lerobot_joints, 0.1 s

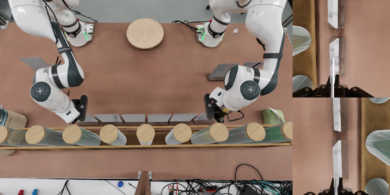R joints 17 28 -3 -92 0 121 -76, 658 -358 187, 0 -2 -100, 100 2 0, 7. L joints -8 25 -5 -99 5 123 73, 644 393 179, -2 2 -100, -100 -4 2, 7. Camera 874 19 1046, -35 0 -94, -1 100 0
{"right_j1.pos": 16.6, "right_j2.pos": 28.1, "right_j3.pos": -3.0, "right_j4.pos": -92.4, "right_j5.pos": -0.1, "right_j6.pos": 120.8, "right_j7.pos": -75.9, "right_grip.pos": 8, "left_j1.pos": -8.4, "left_j2.pos": 25.2, "left_j3.pos": -5.1, "left_j4.pos": -98.7, "left_j5.pos": 4.7, "left_j6.pos": 123.3, "left_j7.pos": 72.8, "left_grip.pos": 8}

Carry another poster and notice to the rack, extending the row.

{"right_j1.pos": 15.8, "right_j2.pos": 29.7, "right_j3.pos": -2.3, "right_j4.pos": -91.1, "right_j5.pos": 1.0, "right_j6.pos": 121.0, "right_j7.pos": -76.8, "right_grip.pos": 0, "left_j1.pos": -8.2, "left_j2.pos": 25.4, "left_j3.pos": -5.7, "left_j4.pos": -98.7, "left_j5.pos": 4.1, "left_j6.pos": 124.6, "left_j7.pos": 73.6, "left_grip.pos": 0}
